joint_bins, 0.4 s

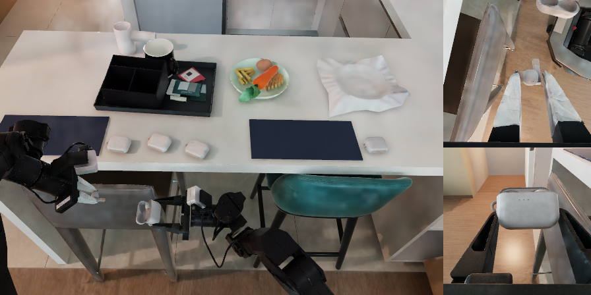R joints 42 165 -101 -73 52 10, 367 176 -1, -8 99 9, 100 8 0, 59. L joints 12 124 -103 67 -33 78, 373 319 66, 19 -52 -84, -93 -36 1, 23. Camera 5 15 751, 61 2 -79, 6 -100 2

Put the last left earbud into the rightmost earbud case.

128 128 128 128 128 128 48 99 129 121 138 139 131 0
